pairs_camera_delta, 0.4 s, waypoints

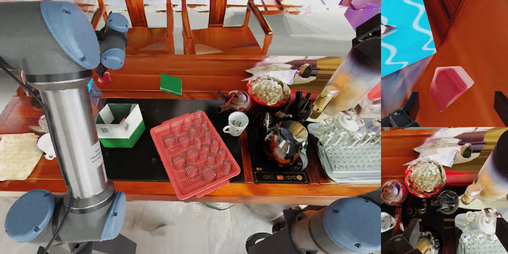R 456 -207 544, 1 11 99, 100 4 -2, 87. L -402 -271 1032, -46 35 82, 37 -76 53, 87. Camera 753, -1 -57 -82

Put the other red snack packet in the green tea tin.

L: position x=-25 y=+20 z=+42 rotation rx=+0.0 ry=+0.5 rz=-0.3 grip=+1
